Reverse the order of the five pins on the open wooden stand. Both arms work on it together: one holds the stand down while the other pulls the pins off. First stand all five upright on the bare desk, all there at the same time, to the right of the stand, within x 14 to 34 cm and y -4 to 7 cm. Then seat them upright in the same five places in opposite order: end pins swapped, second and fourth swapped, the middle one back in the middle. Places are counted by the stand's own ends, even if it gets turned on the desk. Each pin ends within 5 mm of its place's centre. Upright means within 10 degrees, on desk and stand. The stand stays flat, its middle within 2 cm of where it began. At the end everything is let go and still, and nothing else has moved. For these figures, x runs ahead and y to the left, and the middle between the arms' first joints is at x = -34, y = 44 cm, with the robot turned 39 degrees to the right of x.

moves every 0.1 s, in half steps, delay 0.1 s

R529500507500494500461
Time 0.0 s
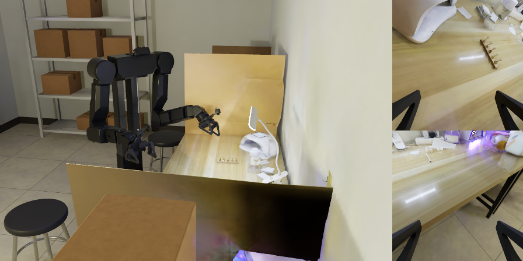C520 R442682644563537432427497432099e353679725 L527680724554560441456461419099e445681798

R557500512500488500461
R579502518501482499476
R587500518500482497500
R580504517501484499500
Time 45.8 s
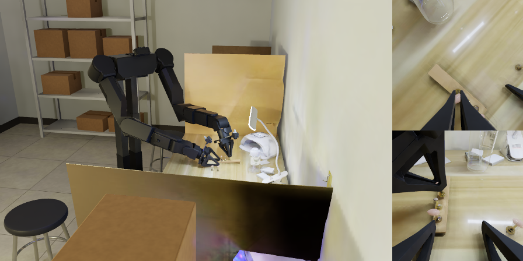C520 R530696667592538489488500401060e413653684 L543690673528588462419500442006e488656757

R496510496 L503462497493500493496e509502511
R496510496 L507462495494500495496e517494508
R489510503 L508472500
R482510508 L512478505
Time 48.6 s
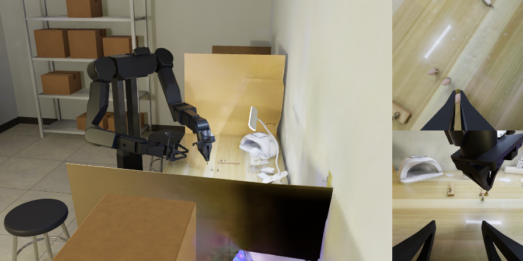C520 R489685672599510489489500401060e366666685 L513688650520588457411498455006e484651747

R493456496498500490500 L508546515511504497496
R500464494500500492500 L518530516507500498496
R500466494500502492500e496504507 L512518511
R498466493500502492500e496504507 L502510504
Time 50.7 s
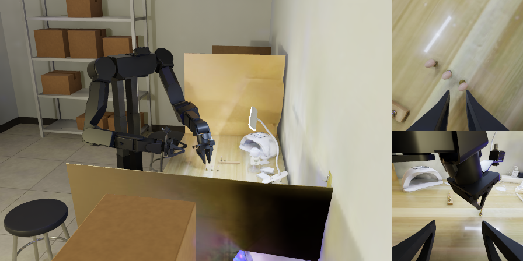C520 R487679671599505488488499401060e363666685 L513691654519591462410500456019e489649750

L501460496497504494500
L507458493
L505462494
L503470494
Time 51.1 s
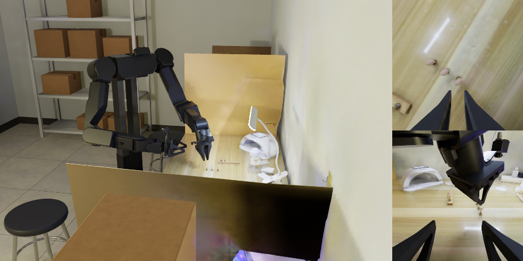C520 R487679671599505488488499401060e363666685 L512686654518590461410500457017e491648750

L503472494
L504472496e518486501
L504468496e521484501
L508472497497502494500
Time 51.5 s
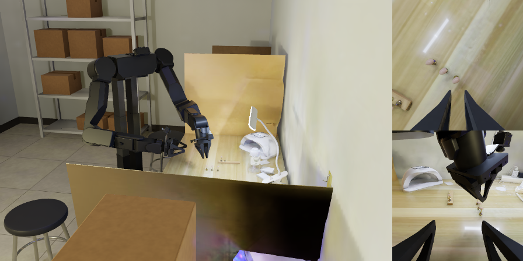C520 R487679671599505488488499401060e363666685 L511684654518590461410499457017e492647750

L507480495
L501488496
L501490499
L501490499
L501490499
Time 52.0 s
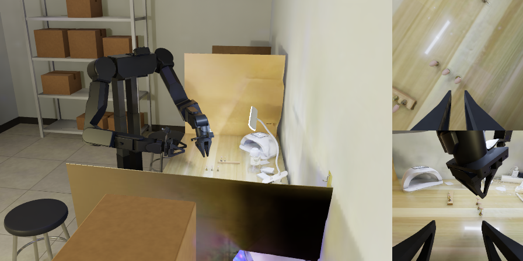C520 R487679671599505488488499401060e363666685 L512682654518590460410500457017e494646750

L501494499
L503496500
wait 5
L506496500500498500500e500498497
L523490499496490502500e500498497
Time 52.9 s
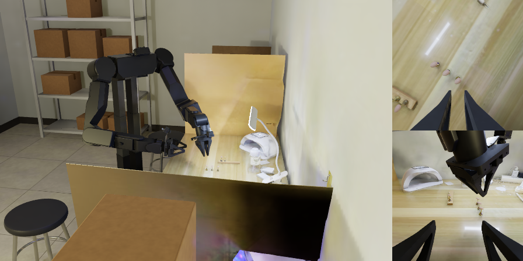C520 R487679671599505488488499401060e363666685 L512681654519590460410500457017e494646750

L545484498492482506500e500496497
L569480502488472510500e501494496
L585482508486464515500e501492493
L591490516485460519500e498494493
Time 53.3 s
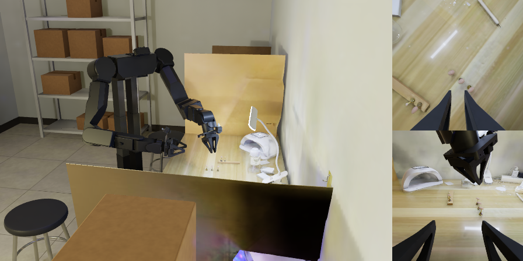C520 R487679671599505488488499401060e363666685 L524676654523587456417494445017e495645750

L589498522485456525500e494494489
L586508528486454527500e494494486
L576518530484454529500e492494485
L564532534487456532500e491494486
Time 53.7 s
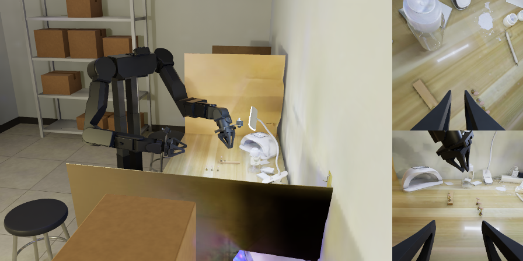C520 R487679671599505488488499401060e363666685 L545672659527584453440476424017e495644749

L545544534489458533500e488494483
L528552529489462536500e487494482
L508554521490466537500e485494481
L495556514492470536500e485492481
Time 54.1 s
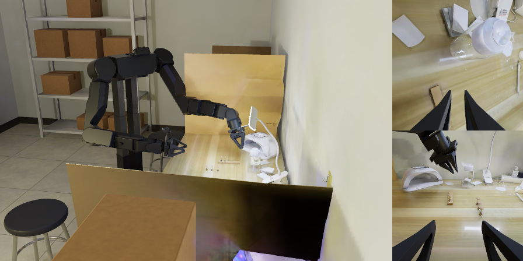C520 R487679671599505488488499401060e363666685 L558677667525584453472460413017e494643747

L482554505493476531500e487494482
L470550497494482530500e485494484
L466544493495488526500e487496485
L466534487494492521500e488496486
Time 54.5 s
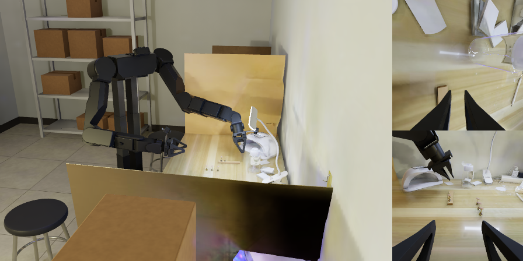C520 R487679671599505488488499401060e363666685 L559684671519586453496452412017e492641744

L470524488498496514500e490498490
L474518490500500508500e493500493
L478512488
L478510488
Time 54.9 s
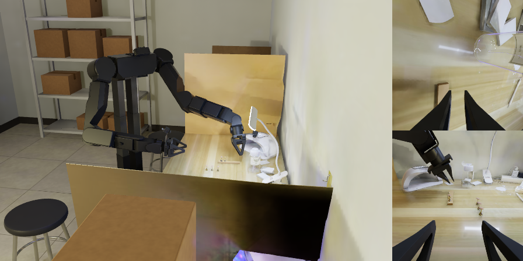C520 R487679671599505488488499401060e363666685 L557687671516586452503451413017e492641743

L478510488
L480510487
L484508491
L491504498
hold
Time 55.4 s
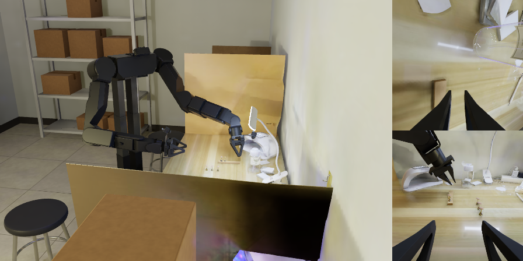C520 R487679671599505488488499401060e363666685 L555688669514586452502451413017e491641743

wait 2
L495520506e496508504
L486554515e489522512
L482570519e486528515
L481558521505500507500e492520512
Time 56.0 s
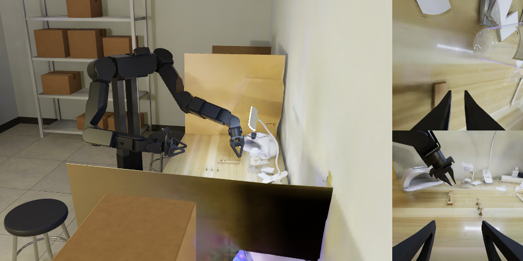C520 R487679671599504488488499401060e363666685 L555691670516586451501450413017e490642743

L488528510503500506500
L496510504
L496508504
L497506503
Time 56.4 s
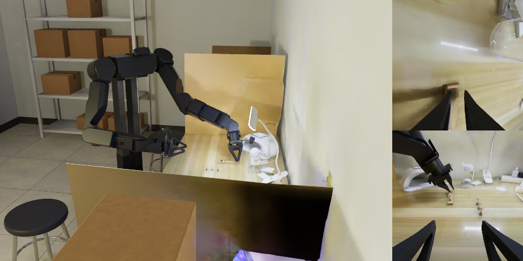C520 R487679671599504488488499401060e363666685 L553696671515586452502451413016e489644744

L497506503
L497506503
L499506501
L499506501
L497506503
L496506502
L497506500
L499504501
L494504500
R528506502502498507474 L496504502
R558512505501496514474 L499504501
R581510504501496517487 L500504503
R586504498499494516500 L496504502
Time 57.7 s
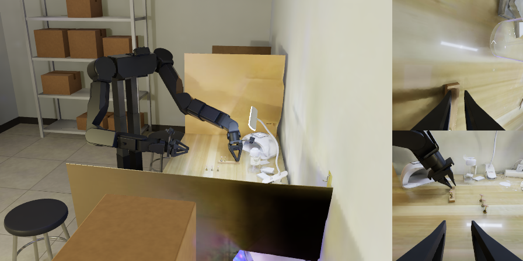C520 R493681673599511489489501401033e368667685 L553696671515586452502451413016e489644744

R581512498498494517500 L497504500
R548516495499498513500 L499504501
R549516497499496513500 L499504501
R559524500499496518500 L497504500
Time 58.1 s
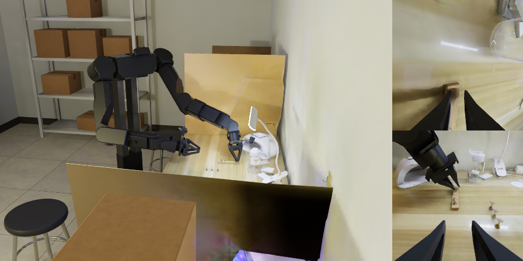C520 R505682673598518492492500400034e381665684 L553696671515586452502451413016e489644744

R581518498499496518500 L496504502
R558500502499496510500 L496504502
R551510495499496513500 L497504500
R552526491499496518500 L499504501
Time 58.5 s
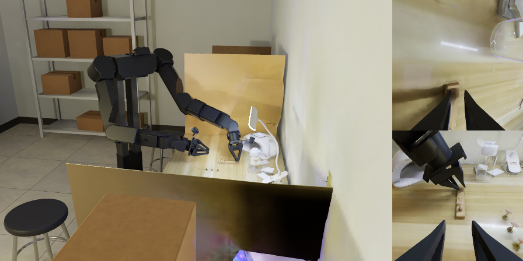C520 R517685675596529496495501400034e395661683 L553696671515586452502451413016e489644744

R559522486496498519500 L497504500
R558506496496496513500 L496504502
R544512494498496511500 L496504502
R526520486498498511500 L499504501
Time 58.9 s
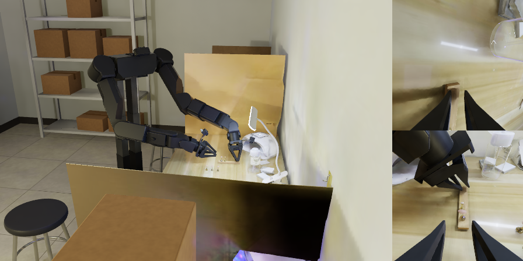C520 R527689676593538498497501400034e406656683 L553696671515586452502451413016e489644744

R522516485498500509500 L499504501
R524510486 L496504502
R524504492 L497504500
R519502491 L499504501
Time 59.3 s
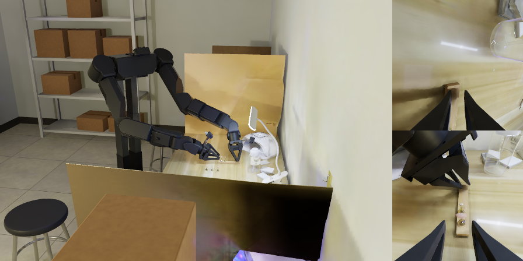C520 R531692675591541499497502400034e412653683 L553696671515586452502451413016e489644744

R517502488 L496504502
R515502487 L497504500
R515500489 L499504501
R514498491 L499504501
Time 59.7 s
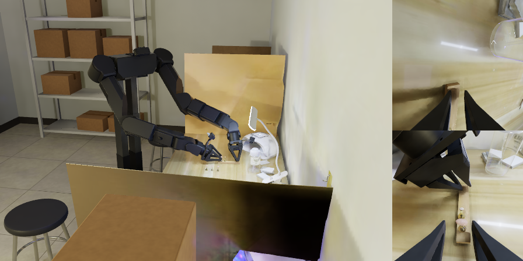C520 R533694675591541499497503400034e416651684 L553696671515586452502451413016e489644744

R511498491 L497504500
R510496490 L497504500
R508494488 L496504502
R507492490 L496504502
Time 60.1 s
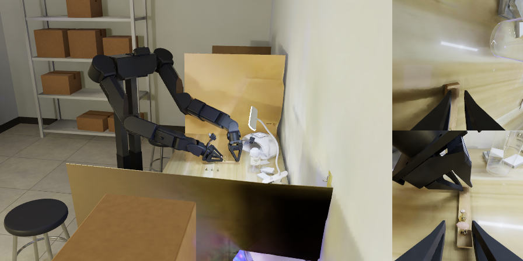C520 R534695675591542499497503400034e418650684 L553696671515586452502451413016e489644744

R507490490 L497504500
R507490490 L499504501
R507490490 L496504502
R504490493 L496504502
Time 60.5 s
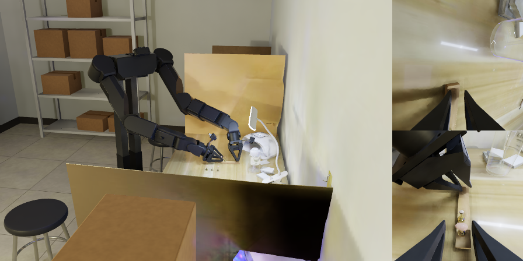C520 R535694674591542498497502400034e418649684 L553696671515586452502451413016e489644744

R501496499 L499504501
R500502500 L500504503
L499504501
L496504502
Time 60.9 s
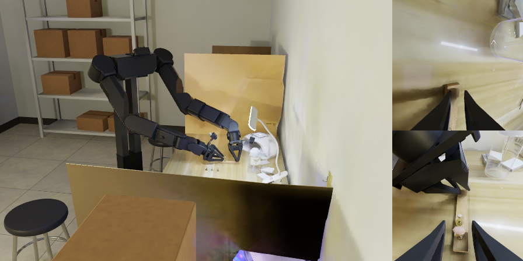C520 R535694674591542498498501400034e419648683 L553696671515586452502451413016e489644744

L496504502
L497504500
R500500500499500499465 L499504501
R500498500499500499465 L497504503
R500500500500500500480 L497504500
R500500500501500499493 L499504501
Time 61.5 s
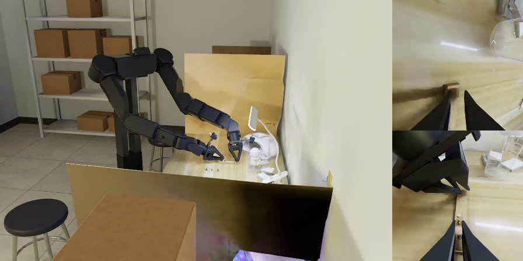C520 R535694674591542498498500400007e419648683 L553696671515586452502451413016e489644744

R500500500501500499493 L497504503
R499500499500500500493 L496504502
R496498499 L499504501
R493496499501500499493 L499504501
R493486499501500496493 L497504500
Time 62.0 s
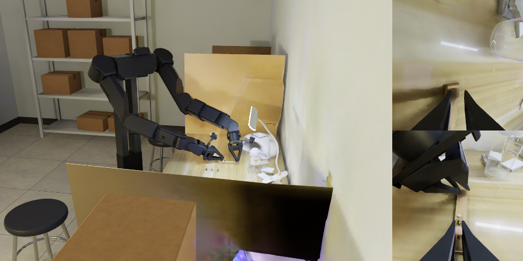C520 R535693674591542498498500400007e419648683 L553696671515586452502451413016e489644744

R496474502502500491493 L497504500
R490468496502502491493 L496504502
R481472491503502494493 L496504502
R473478464501504496493 L497504503
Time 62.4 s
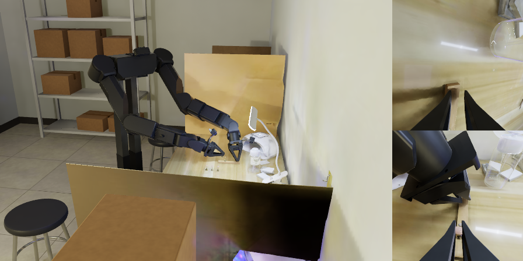C520 R536687675592538499499499400007e417648682 L553696671515586452502451413016e489644744

R469486439501508499493 L500504503
R467490423501510501493 L499504501
R467488418501510501493 L496504502
R474482427501508499493 L496504502
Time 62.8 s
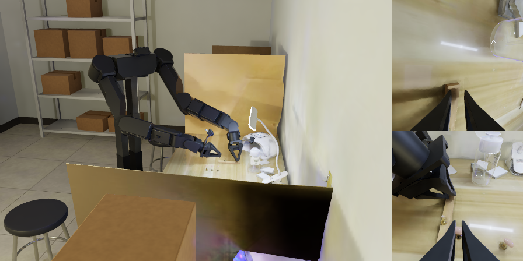C520 R531686666592539496496500400007e413648678 L553696671515586452502451413016e489644744

R474482422501508499493 L499504501
R468496419501510501493 L500504503
R467502418500512503493 L499504501
R466514419500512503493 L496504502
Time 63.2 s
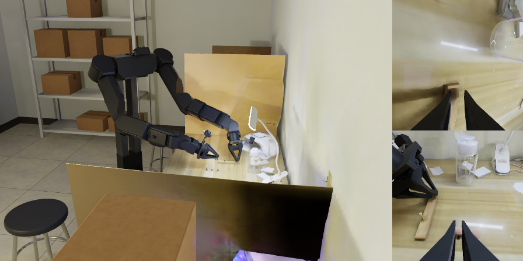C520 R527684655592540494493500400007e410646674 L553696671515586452502451413016e489644744

R467524421501510501493 L497504500
R470526432501510501493 L499504501
R474542446502512504493 L497504503
R482554467502510504493 L496504502
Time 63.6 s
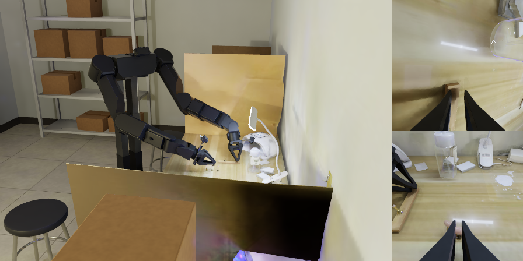C520 R523687644591540490489500401007e410643671 L553696671515586452502451413016e489644744

R488554481500508506493 L499504501
R500538497 L500504503
R503520503 L499504501
R500510497 L496504502
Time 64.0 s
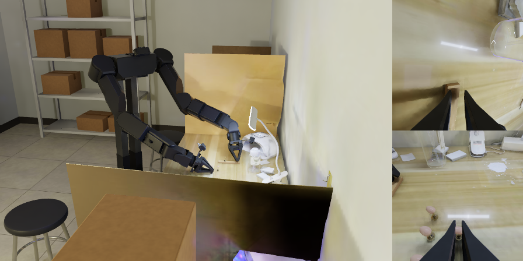C520 R522695640590541486484501401007e413641672 L553696671515586452502451413016e489644744

R496508496 L496504502
R496508499 L499504501
R497508500 L500504503
R497508500 L497504503
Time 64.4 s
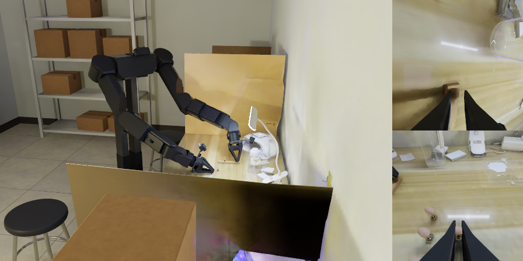C520 R522695640590540486484500401007e414641672 L553696671515586452502451413016e489644744

R496508499 L496504502
R493508496 L499504501
R493508496500502503517 L500504503
R494508497500502503517 L499504501
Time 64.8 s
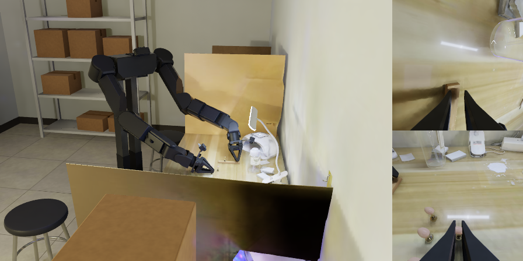C520 R522695640590540486484500401008e415640672 L553696671515586452502451413016e489644744

R496506499500500500514 L497504500
L496504502
R496506499 L496504502
L499504501
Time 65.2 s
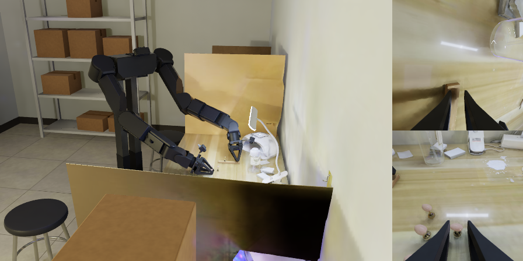C520 R521696639590542485484500401023e415640672 L553696671515586452502451413016e489644744

L500504503
R513480501500500497500 L497504503
R527458500497498494500 L497504500
R534436499495496490500 L499504501
R539416496492496488500 L499504501
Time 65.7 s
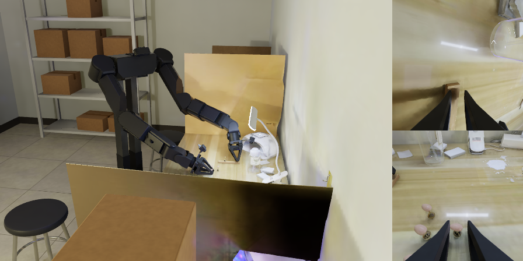C520 R522696639590542485484500401023e415640672 L553696671515586452502451413016e489644744

R518422501495496487500 L497504500
R492440506497498489500 L496504502
R483466498498500490500 L496504502
R483500501 L499504501
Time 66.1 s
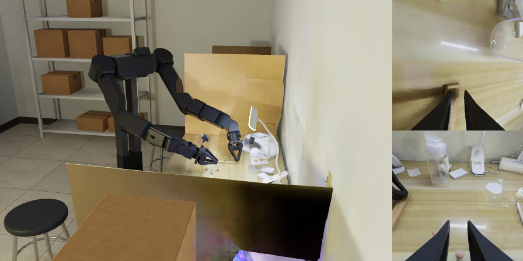C520 R525683640592536486487495401023e412640670 L553696671515586452502451413016e489644744

R496502502 L500504503
L499504501
L496504502
R500496503 L497504500
L499504501
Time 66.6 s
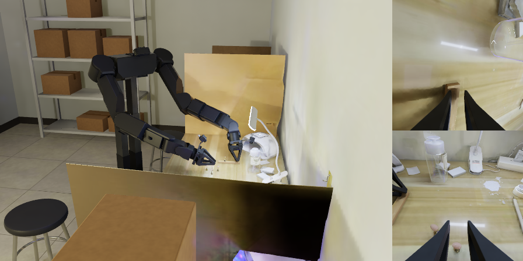C520 R523684639592536486486496401023e410641670 L553696671515586452502451413016e489644744

L497504503
L496504502
L499504501
L500504503
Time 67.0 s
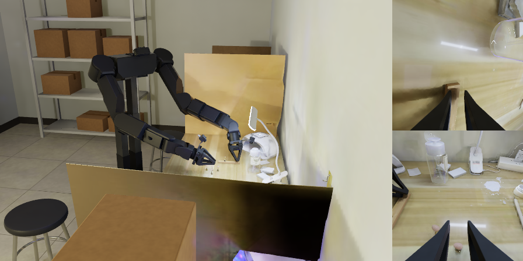C520 R523683640593535486486497401023e409642670 L553696671515586452502451413016e489644744

L499504501
L496504502
L497504500
R501492525500498503512 L499504501
R501482550502496504512 L499504501
R507482575501492499507 L496504502
R509492573501492499500 L496504502
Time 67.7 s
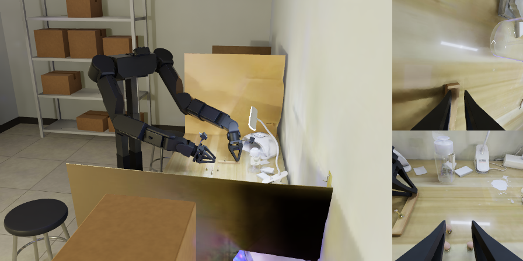C520 R524683647592538488488498401033e407645672 L553696671515586452502451413016e489644744

R510502572501492501500 L499504501
R516508574500492503500 L500504503
R522514585500490503500 L497504503
R523516587501490501500 L496504502
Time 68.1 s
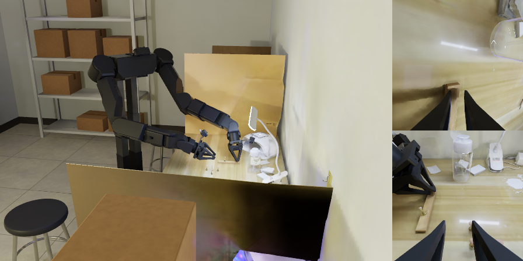C520 R524683658592539491490500400034e406650676 L553696671515586452502451413016e489644744

R524528583500490503500 L499504501
R527534571499490504500 L500504503
R523530557499492504500 L497504503
R528530531499494507500 L496504502
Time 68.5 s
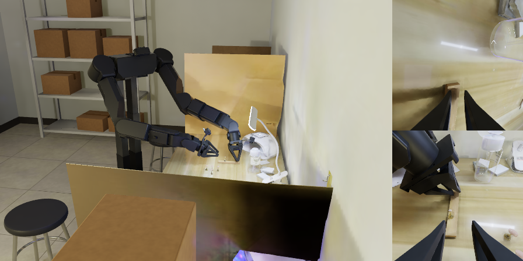C520 R529686672592539497496501400034e409653681 L553696671515586452502451413016e489644744

R530530512497496506500 L499504501
R524522500496498507500 L500504503
R528500490494498503500 L499504501
R528494488 L497504500
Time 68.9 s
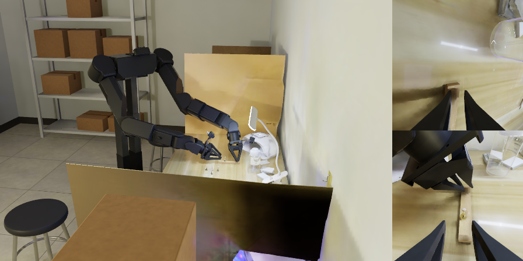C520 R533692676591541499497503400034e415652684 L553696671515586452502451413016e489644744

R525504488494500503500 L496504502
R521504492494498503500 L496504502
R520504494494498503500 L499504501
R518500489494500503500 L500504503
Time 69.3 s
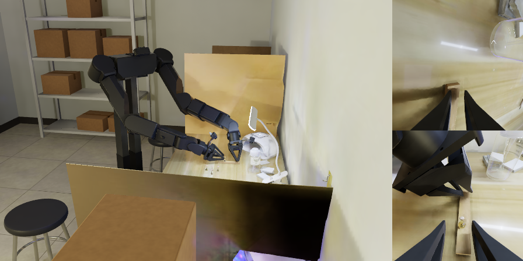C520 R536693675591541499497503400034e420648684 L553696671515586452502451413016e489644744

R518498492494498503500 L497504503
R518496495496498502500 L496504502
R515496492494498503500 L499504501
R514496494493498502500 L500504503
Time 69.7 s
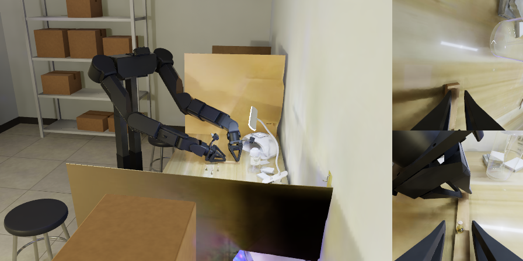C520 R538694674591541499497503400034e423646685 L553696671515586452502451413016e489644744

R510494493493498502500 L499504501
R508492494494498503500 L496504502
R510488495 L496504502
R508488494 L499504501
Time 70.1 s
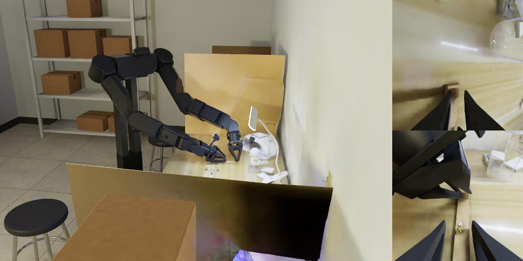C520 R539695674591541499497503400034e424645685 L553696671515586452502451413016e489644744

R510488495 L500504503
R508490497 L499504501
R503496500 L496504502
L496504502
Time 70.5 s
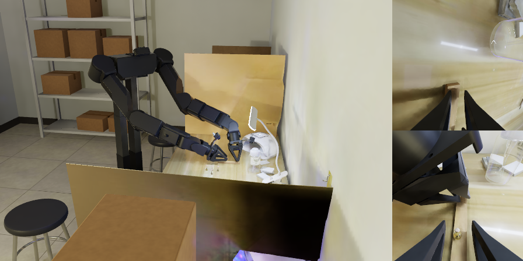C520 R540693673591541498498501400034e425643685 L553696671515586452502451413016e489644744

L499504501
L500504503
L497504503
L496504502
L499504501
L500504503
L499504501
L496504502
R501502501500500500465 L496504502
R501502501500500500465 L499504501
R500502500500500500480 L500504503
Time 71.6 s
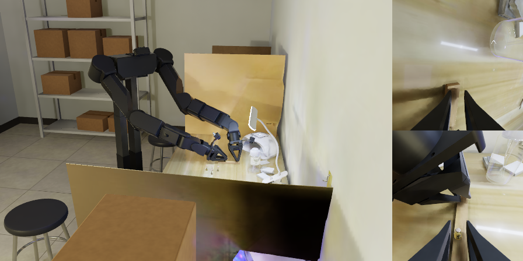C520 R540693674591542498498500400013e426643685 L553696671515586452502451413016e489644744

R499500499500500500493 L499504501
R499500499500500500493 L496504502
R500500500500500500493 L496504502
R497500500501500499493 L499504501
R493498499 L500504503
R494488500501500496493 L499504501
R497474500501502490493 L496504502
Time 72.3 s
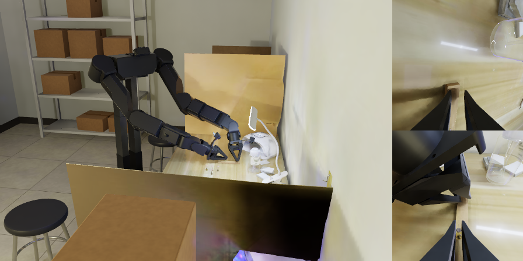C520 R540692674591541499499500400007e425644684 L553696671515586452502451413016e489644744

R491472498502502491493 L496504502
R484472496504500496493 L499504501
R470474467 L500504503
R464472442 L497504503
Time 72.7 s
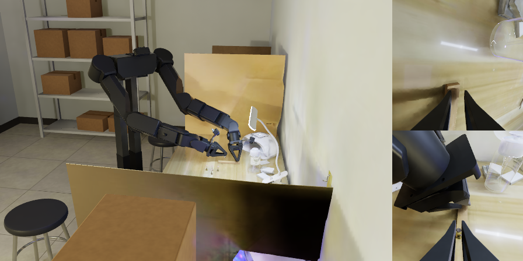C520 R539687673592539499500499400007e421645682 L553696671515586452502451413016e489644744

R453482430 L496504502
R452486428500504500493 L497504503
R455484437 L500504503
R457486441 L500504503
